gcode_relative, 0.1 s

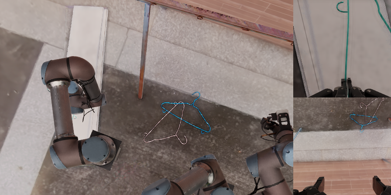R 373 -365 1038, 46 1 -89, 0 100 1, 88. L 267 635 100, 0 0 -100, -6 100 0, 4. Camera 54 78 2508, 15 6 -99, 37 -93 0

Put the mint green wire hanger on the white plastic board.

T2 G91 G1 X-0.6 Y1.5 Z-0.4 A0.0 B0.0 C-0.2 S0.0
